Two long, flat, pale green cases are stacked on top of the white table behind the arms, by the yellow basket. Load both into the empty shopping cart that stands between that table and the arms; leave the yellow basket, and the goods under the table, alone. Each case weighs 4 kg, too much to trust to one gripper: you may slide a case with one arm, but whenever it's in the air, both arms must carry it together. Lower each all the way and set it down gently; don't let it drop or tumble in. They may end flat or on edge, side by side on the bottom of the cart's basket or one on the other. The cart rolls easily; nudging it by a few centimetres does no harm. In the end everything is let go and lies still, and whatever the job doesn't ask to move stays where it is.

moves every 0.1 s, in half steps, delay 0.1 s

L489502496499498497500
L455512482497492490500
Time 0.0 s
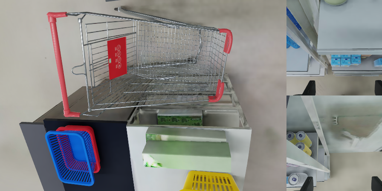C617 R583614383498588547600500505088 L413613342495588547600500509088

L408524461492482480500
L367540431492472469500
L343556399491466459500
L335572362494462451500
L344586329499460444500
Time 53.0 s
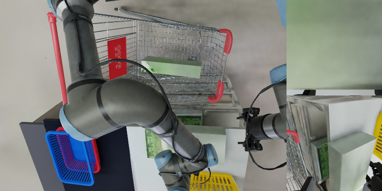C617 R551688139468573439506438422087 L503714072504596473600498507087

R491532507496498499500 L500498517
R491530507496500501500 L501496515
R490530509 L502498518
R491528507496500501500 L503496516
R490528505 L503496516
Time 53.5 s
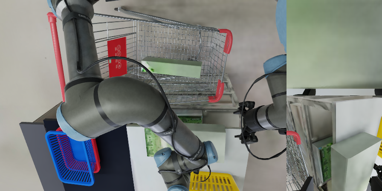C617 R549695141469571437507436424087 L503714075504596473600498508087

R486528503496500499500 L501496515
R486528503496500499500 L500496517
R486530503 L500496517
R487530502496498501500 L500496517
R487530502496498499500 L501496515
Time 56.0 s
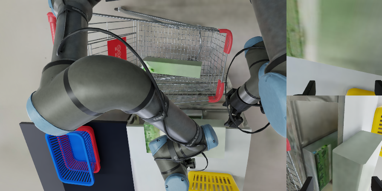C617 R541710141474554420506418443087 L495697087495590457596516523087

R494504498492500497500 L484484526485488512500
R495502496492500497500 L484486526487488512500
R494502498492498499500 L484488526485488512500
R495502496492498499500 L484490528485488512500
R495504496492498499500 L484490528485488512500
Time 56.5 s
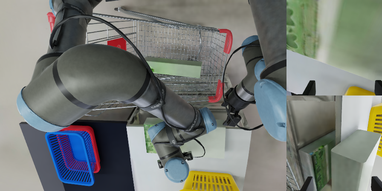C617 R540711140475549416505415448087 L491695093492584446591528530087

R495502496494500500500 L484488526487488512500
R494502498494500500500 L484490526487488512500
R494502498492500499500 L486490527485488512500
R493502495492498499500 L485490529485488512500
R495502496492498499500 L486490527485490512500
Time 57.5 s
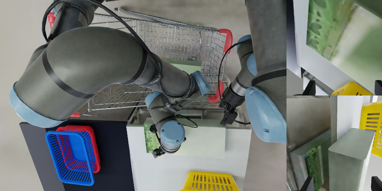C617 R538712139477539411504409459087 L484692105489568428577552537087

R495502496492498499500 L485490529487488512500
R493500495492498499500 L484490528485488512500
R495502496492500499500 L484492528485488512500
R492502497492500499500 L484492528485488512500
R495502496492500497500 L485496529487488512500
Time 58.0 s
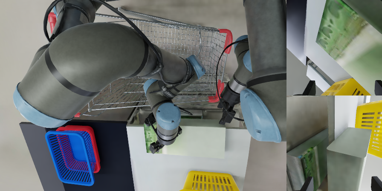C617 R536713138479534408504407465087 L481691111490558419568563537087

R493502495492498499500 L485494531487488512500
R495500496492498499500 L484494528487488512500
R494502498492500499500 L484496528485488512500
R495500496492500497500 L484496528485488512500
R493502495492500497500 L485498531487488512500
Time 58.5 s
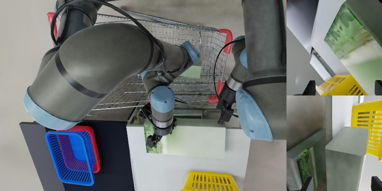C617 R535713137479528406503405470087 L477689117493548413558573536087

R493500495492498499500 L485496529487490512500
R494502498492498499500 L486500527487490512500
R494502498492498499500 L484504528485488512500
R495502496492500499500 L484506528487488512500
R495502496494500500500 L485508529487488512500
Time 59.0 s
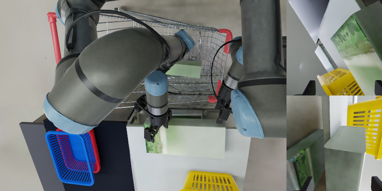C617 R534714137481523404502403477087 L474689123497538407548582532087

R495500496494500500500 L487512523487488512500
R492502497492498499500 L488520521486488514500
R493502495490498499500 L489524519486488514500
R494502498492500499500 L489524517487490512500
R495500496492500497500 L493526513488488510500
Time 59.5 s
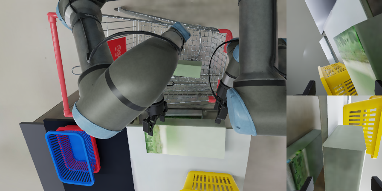C617 R533714136482518403501402482087 L471693127502529404538589527087

R494500498492500497500 L495528507488488510500
R493502495492498499500 L498530506485488512500
R494502498494498500500 L498530506485488512500
R495502496492500499500 L499530502487488512500
R495500496492500497500 L500530500487488512500
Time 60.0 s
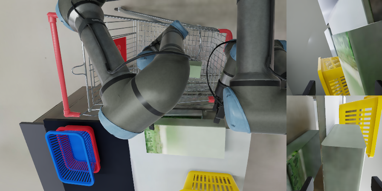C617 R532714135483512402500401488087 L471700129510518402526595520087

R495502496492500499500 L501530498487488512500
R494500498492498499500 L501530498485490512500
R496502499 L501518498491494507500
R496500499 L500518500492494506500
R496502499496500499500 L500516500494492506500
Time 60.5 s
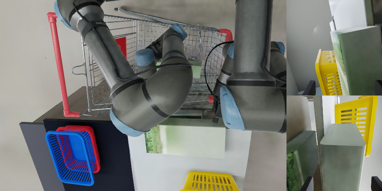C617 R531715134484507402500400493087 L471705129516510402518598513087

R494500498 L500522500490492509500
R494500498494500498500 L503518499491492507500
R496500499494500500500 L501518498491494507500
R499500497494500500500 L501516498494494506500
R498502499 L500512500496496505500
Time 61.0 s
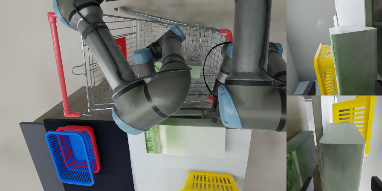C617 R530715134484503401499400497087 L471710128521504402511599507087

R498500499498500499500 L500510500496496505500
R496500499 L500510500494496504500
R496500499496498499500 L500510500494496504500
L500510500495496502500
L500508500497496503500
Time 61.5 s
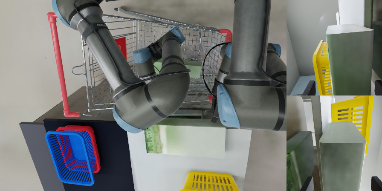C617 R530715134485501401498400499087 L471712128524502403507600504087

R498500499498500499500 L500508500497496503500
L500506500
L500506500497498503500
R500500500498500499500 L500504500
L500504500497498503500
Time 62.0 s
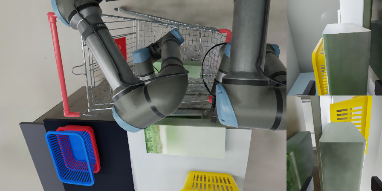C617 R529715134485501401498400500087 L471714128526500404505600502087

R498500499 L500504500
L500506500497498501500
R498500499497500501500 L500504500497498501500
L500504500497498503500
L500504500497498503500
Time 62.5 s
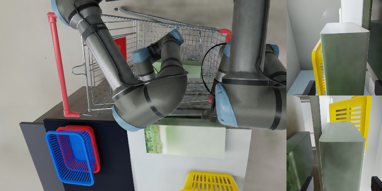C617 R529715133485499401498400501087 L471715128528499404504600500087

R498500499 L500506500
R498500499498500499500 L500504500497498501500
L500504500497498501500
hold
hold
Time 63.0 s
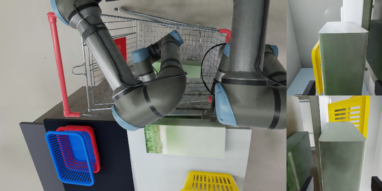C617 R529715133485498401498400502087 L472716128529497404502600498087

hold
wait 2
R500500487 L500498489
R501498475 L497498478
R500498477 L500496477
R502494477 L502496477
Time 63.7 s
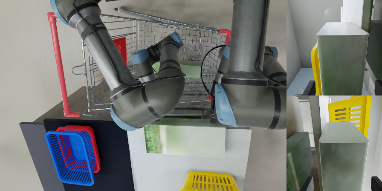C617 R529715131485498401498400502087 L471717126529497404502600498087

R502496477 L502496477
R502494475 L501496475
R502496477 L502494477
R503496480 L503494480
R503496480 L503496480
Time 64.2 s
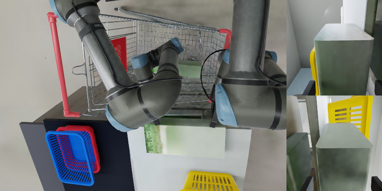C617 R529715126485498401498400502087 L471716120529497404502600498087

R502496484 L502496482
R502494484 L502496484
R502496484 L503496486
R501496485 L503496486
R501496485 L503496486
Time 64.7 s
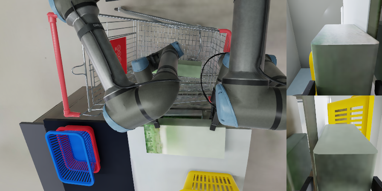C617 R530715122485498401498400502087 L472717117529497404502600498087

R502496488 L500494487
R502496488 L501496490
R501496492 L501496492
R501496492 L503496492
R501496492 L501496492
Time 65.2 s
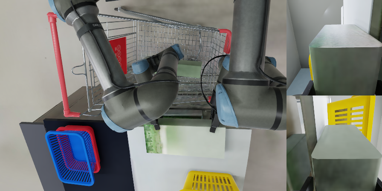C617 R530715121485498401498400502087 L472716115529497404502600498087

R501496492 L503496492
R501496492 L501496492
R503496492 L503496492
R503496492 L501496492
R502496494 L502496494
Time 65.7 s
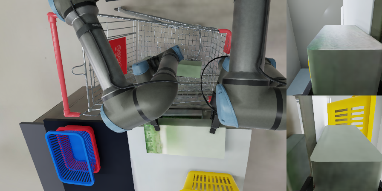C617 R530715119485498401498400502087 L472716114529497404502600498087

R500496494 L500496494
R501496492 L502496494
R501496492 L501496492
R501496492 L503494492
R500496494 L501494492
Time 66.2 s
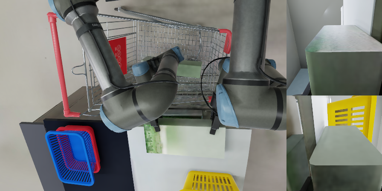C617 R530715118485498401498400502087 L472716113529497404502600498087

R500496494 L502496494
R501496496500500500460 L501496496500500500460
R501496496500500500460 L501496498500500500460
R501496498500500500460 L501496498500500500460
R500498500500500500460 L501498498500500500460
